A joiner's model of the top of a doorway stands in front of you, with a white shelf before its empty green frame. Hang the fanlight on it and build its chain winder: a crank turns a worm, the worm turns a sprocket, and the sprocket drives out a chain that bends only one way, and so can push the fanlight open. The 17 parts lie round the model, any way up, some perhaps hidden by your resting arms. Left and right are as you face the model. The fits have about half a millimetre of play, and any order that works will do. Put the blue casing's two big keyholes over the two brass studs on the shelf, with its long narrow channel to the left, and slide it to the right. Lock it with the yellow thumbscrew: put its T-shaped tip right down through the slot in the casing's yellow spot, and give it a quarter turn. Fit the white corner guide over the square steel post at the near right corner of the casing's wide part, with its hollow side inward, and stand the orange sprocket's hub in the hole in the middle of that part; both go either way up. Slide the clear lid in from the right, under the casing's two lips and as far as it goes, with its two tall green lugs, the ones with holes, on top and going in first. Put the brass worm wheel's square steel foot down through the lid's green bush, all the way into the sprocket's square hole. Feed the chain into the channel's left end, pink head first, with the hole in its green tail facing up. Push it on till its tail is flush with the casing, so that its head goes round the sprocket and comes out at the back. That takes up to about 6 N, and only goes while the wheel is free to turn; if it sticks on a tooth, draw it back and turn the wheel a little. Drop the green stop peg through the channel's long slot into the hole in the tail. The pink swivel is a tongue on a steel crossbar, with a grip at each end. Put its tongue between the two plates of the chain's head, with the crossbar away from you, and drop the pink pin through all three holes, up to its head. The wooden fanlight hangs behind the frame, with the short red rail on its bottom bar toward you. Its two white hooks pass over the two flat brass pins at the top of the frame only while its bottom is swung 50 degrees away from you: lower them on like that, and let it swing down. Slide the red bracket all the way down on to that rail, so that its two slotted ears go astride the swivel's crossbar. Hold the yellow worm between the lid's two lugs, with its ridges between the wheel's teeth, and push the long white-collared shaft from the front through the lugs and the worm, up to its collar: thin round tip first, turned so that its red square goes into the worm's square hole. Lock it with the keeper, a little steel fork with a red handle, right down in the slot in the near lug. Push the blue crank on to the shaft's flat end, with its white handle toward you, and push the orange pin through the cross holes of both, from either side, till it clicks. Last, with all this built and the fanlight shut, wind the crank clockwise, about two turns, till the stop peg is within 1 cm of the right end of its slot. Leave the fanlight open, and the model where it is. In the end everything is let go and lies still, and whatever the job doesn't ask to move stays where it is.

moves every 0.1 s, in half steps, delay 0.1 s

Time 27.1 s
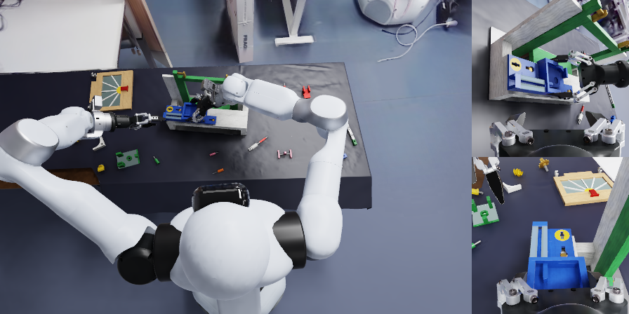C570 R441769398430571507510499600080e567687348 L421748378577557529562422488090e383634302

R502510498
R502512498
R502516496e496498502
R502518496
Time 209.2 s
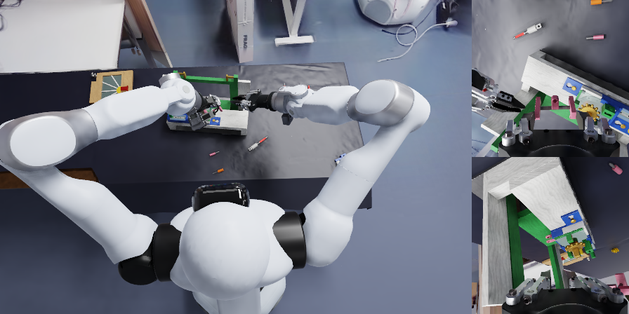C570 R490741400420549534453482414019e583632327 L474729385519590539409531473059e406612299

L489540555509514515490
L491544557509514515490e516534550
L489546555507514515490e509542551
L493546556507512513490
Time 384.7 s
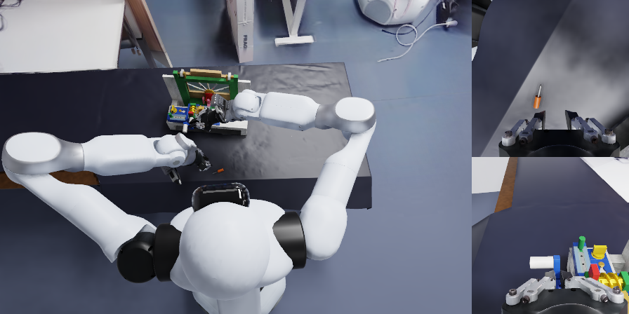C570 R445758378421562506507499600009e582680343 L470773343529594520445499583030e377652306

L517516494492514517500
L522516496495514514500
L516510499497510508500e565466532
L512510497495508508500e570456529
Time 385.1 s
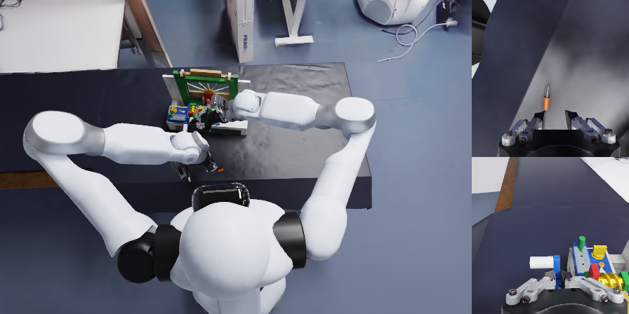C570 R445758378421562506507499600009e582680343 L475776341522597513453498588030e391645317

L504508502495508510500
L508508501497508508500
L508506501497508508500e557474517
L512506497495508508500e563470516
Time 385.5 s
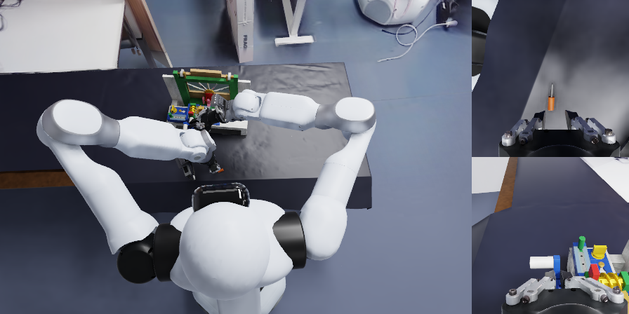C570 R445758378421562506507499600009e582680343 L477778340517598509459499591030e401639321

L506506505497506508500
L504504502497504506500
hold
Le510492501
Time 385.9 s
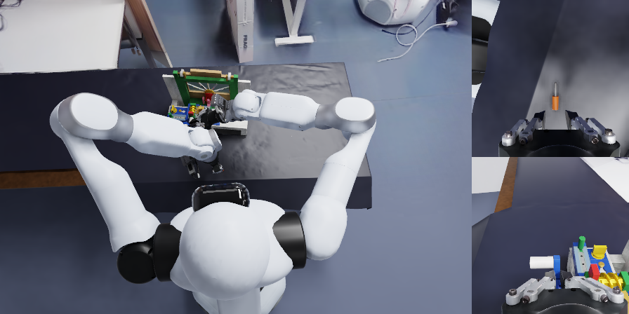C570 R445758378421562506507499600009e582680343 L479779339513599506463499593030e410636324

Le508492499
L498500504
hold
hold
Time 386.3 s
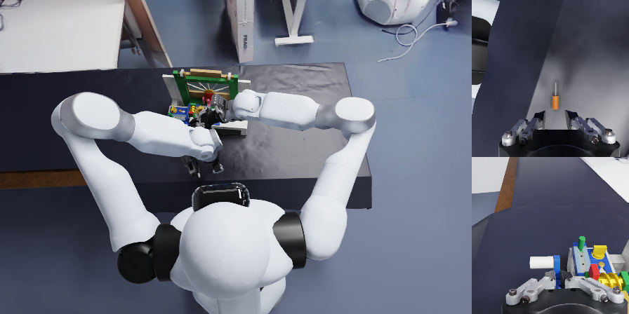C570 R445758378421562506507499600009e582680343 L479779339513599506463499593030e411636324

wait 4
L504518502500502500500
L506532503500504500500
L504536500500506500500
L502526500
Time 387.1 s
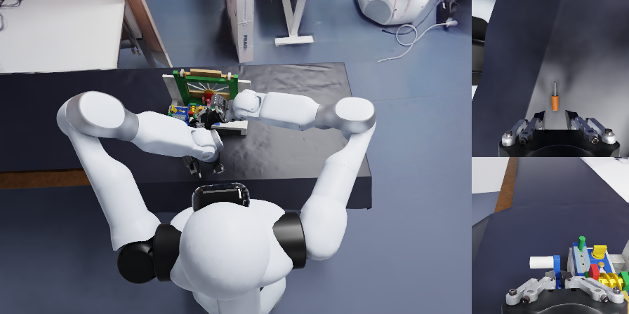C570 R445758378421562506507499600009e582680343 L480782340513599506464499593030e413638326

L502520500
L502518500
L502518500
L502518500
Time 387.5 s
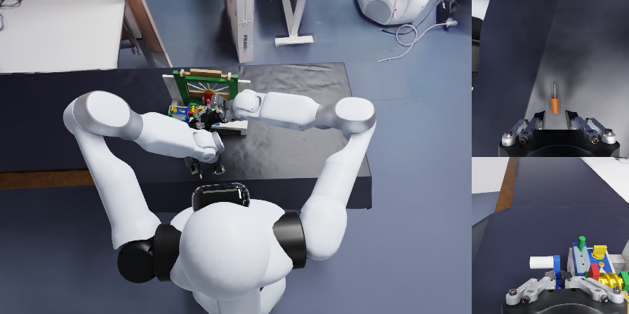C570 R445758378421562506507499600009e582680343 L480787340513599506465499594030e414641328

L500512500
L500512500
L502514500
L502514498e491520505
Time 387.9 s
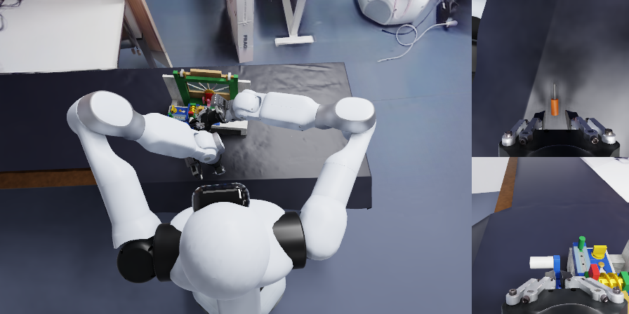C570 R445758378421562506507499600009e582680343 L480789340513599506465499594030e415643329

L500508500e490516503
hold
hold
hold
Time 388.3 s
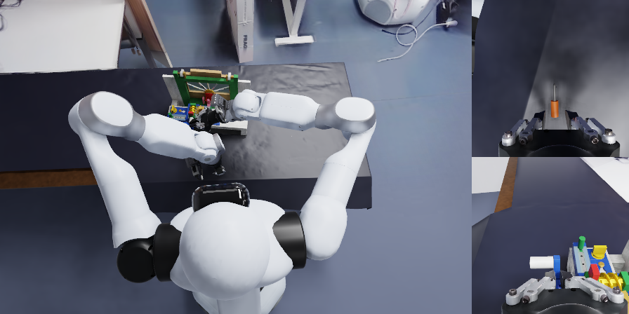C570 R445758378421562506507499600009e582680343 L480790341513599506465499594030e414645330

hold
L500500498500502500470
L500500498500502500470
L500500498500500500482
L500500498500500500491
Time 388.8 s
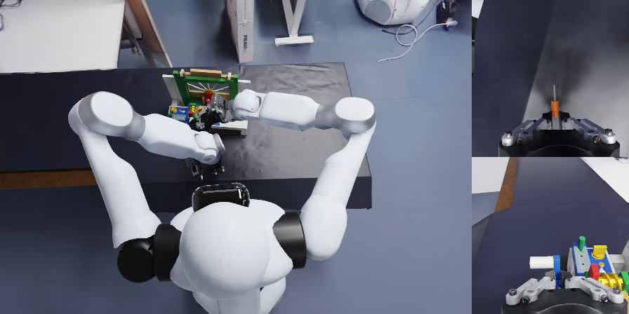C570 R445758378421562506507499600009e582680343 L480790341513599506466499594010e414645330

L500500498500500500491
L500500498500500500491
L500484500
L500468500
L502450504
L502442502
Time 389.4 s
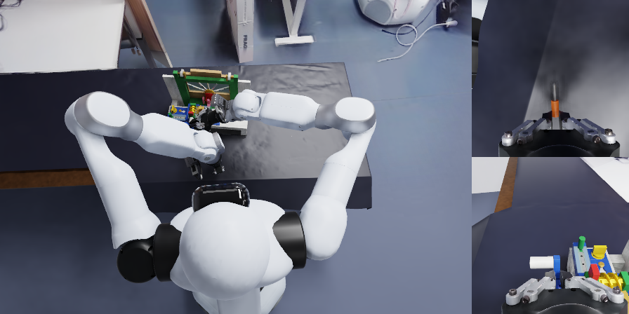C570 R445758378421562506507499600009e582680343 L480786340513599505466499594010e413642329

L502462502
L502486502
hold
hold
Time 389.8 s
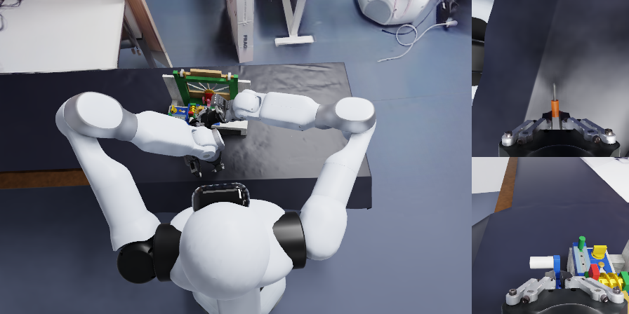C570 R445758378421562506507499600009e582680343 L481780340513599506466499594010e411638325

hold
L493486487498484498491
L488476473494470495491
L487472469495466493491
L487472471495464493491e483468470
L484474474492464495491e487464469
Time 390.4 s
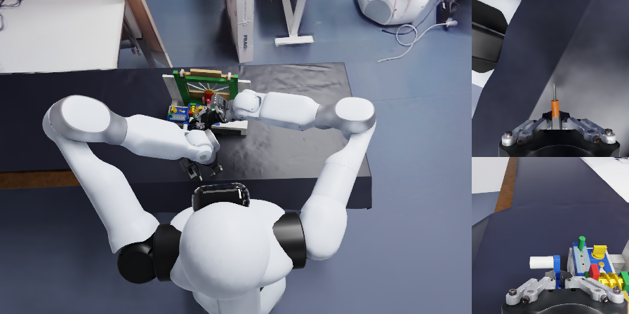C570 R445758378421562506507499600009e582680343 L479775334516599505444506582010e405635321

L476476480494464497491
L477478486494462495491
L477480484492464495491
L477482490494464495491
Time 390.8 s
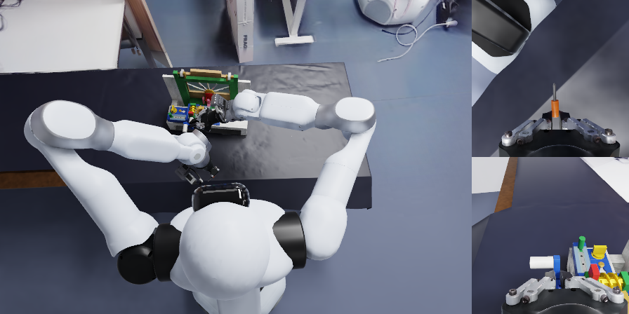C570 R445758378421562506507499600009e582680343 L474770331518598504424511564010e400630314

L474482494494462495491
L474484496492462495491
L474484502492464497491
L471486505492464497491
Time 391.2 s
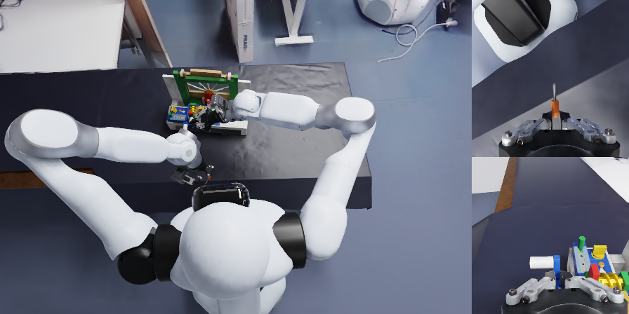C570 R445758378421562506507499600009e582680343 L470767330520598503411517543010e394629309

L471488509492462495491
L469490511492462495491
L469490513492462497491
L468490519492462497491
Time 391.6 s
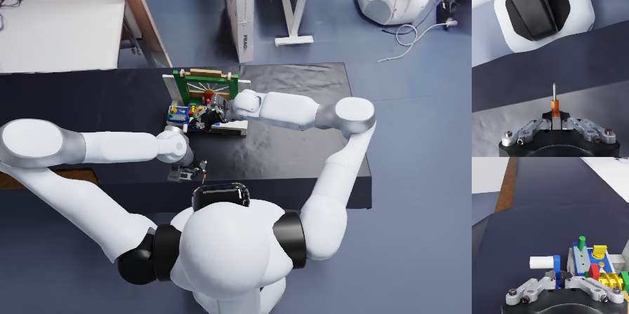C570 R445758378421562506507499600009e582680343 L465765331522597502404521517010e388628303

L468492523492462497491
L467494527490462497491
L467494529490464497491
L465494535492462497491
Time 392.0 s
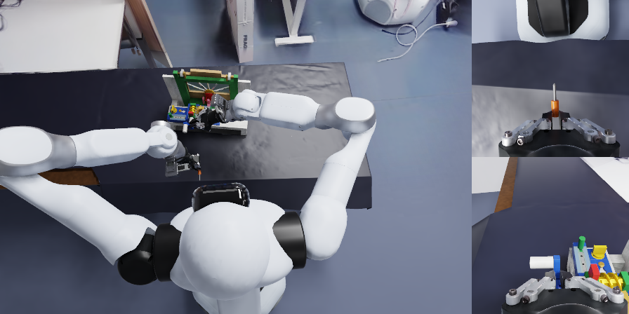C570 R445758378421562506507499600009e582680343 L459763335524597501404524489010e384628298

L465496535492462497491
L464498539490462497491
L462500541490462497491
L462500545490462497491
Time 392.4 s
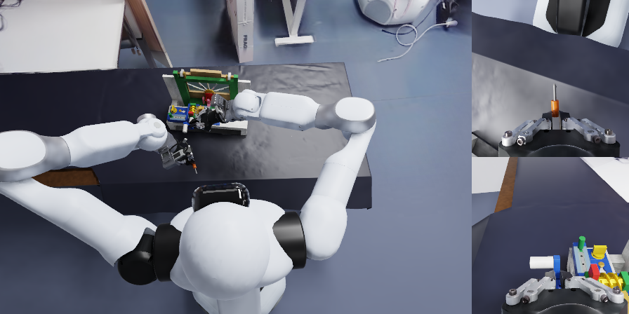C570 R445758378421562506507499600009e582680343 L453762341527596500411525462010e381629295

L464502543490462497491
L464504547490462499491
L464504547488464499491
L463506551488464499491
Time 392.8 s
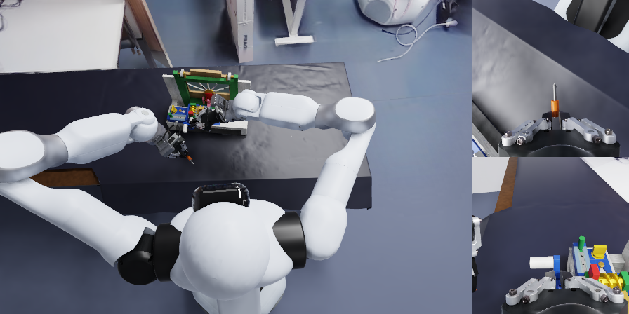C570 R445758378421562506507499600009e582680343 L446762351530595500428522435010e380631296

L463508553488462499491
L463508555488462499491
L463508557488464499491
L464508561488464499491
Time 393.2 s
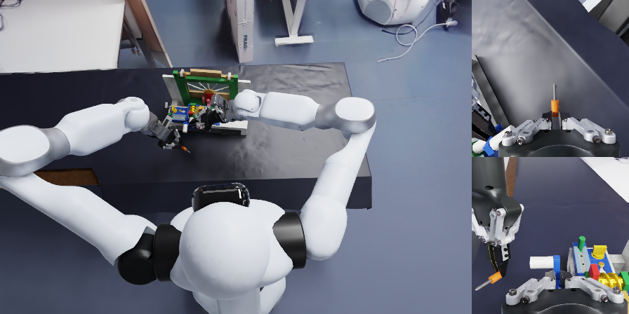C570 R445758378421562506507499600009e582680343 L440763361532595499448516416010e381634300

L468508563488464499491
L468510565488464499491
L470510564488466499491
L480506542492480499491
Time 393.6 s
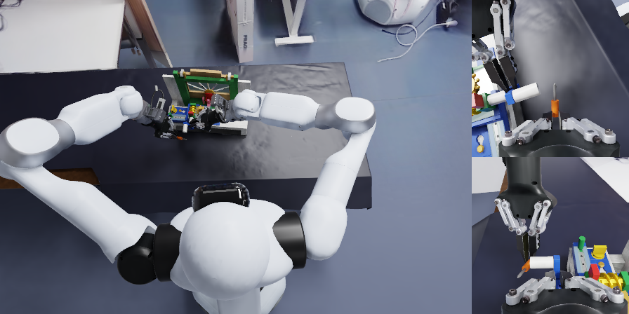C570 R445758378421562506507499600009e582680343 L435764371534594498469509405010e383637304

L483506537494484501491
L485506535492480499491
L485506535494482499491e503522516
L485506529496486502491
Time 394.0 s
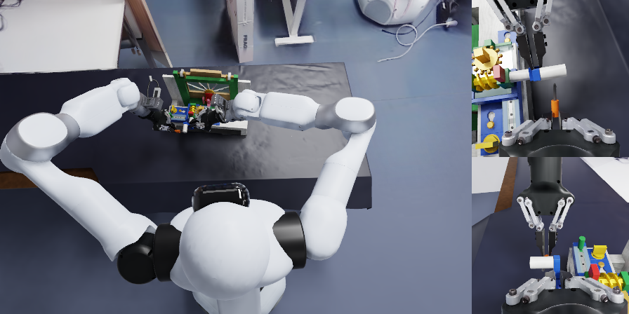C570 R445758378421562506507499600009e582680343 L431765379535594498484504401010e384640309

L492504519496490500491
L503502510
L511502507
L516500505500496500491
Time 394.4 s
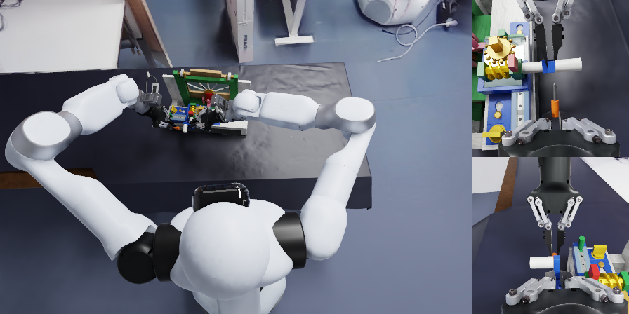C570 R445758378421562506507499600009e582680343 L431766381536593498488502401010e385642310

L514500505
L514502501498498502491
L514502503498498502491
L508502501
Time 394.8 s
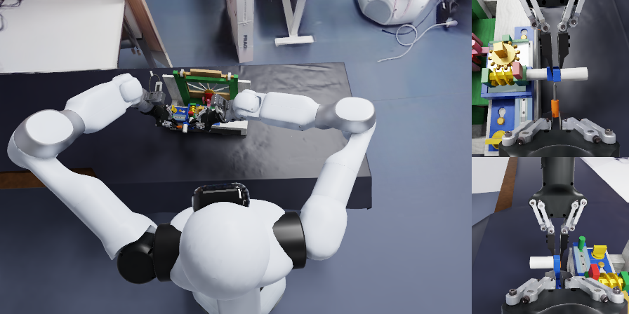C570 R445758378421562506507499600009e582680343 L434765382536593498490502400010e386642311

hold
hold
hold
L498502502500498504491
L498502502499498508491
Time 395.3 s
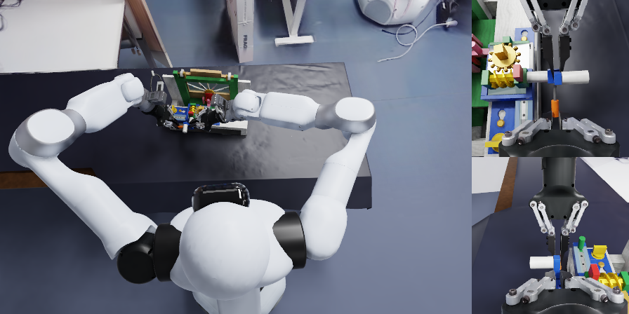C570 R445758378421562506507499600009e582680343 L434766382535594498491501400010e387642312

L502500500
L504498500
L504498498
L506498499
